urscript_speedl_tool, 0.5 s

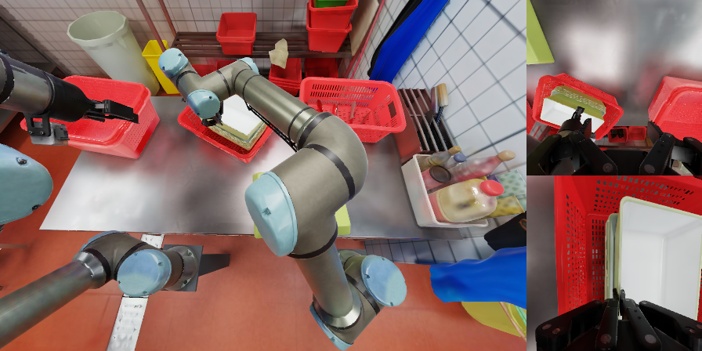R -199 589 529, 16 97 21, 52 -26 82, 3. L -385 346 326, 2 88 47, -100 0 4, 87. Camera 753, -1 91 41, 100 1 0

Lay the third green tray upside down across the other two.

speedl(in_tool([0.001, 0.024, -0.098, 0.20, 0.03, 0.00]), a=5) # right
rq_move(255) # right
speedl(in_tool([0.000, 0.000, 0.000, 0.00, 0.00, 0.00]), a=5) # left
rq_move(2) # left
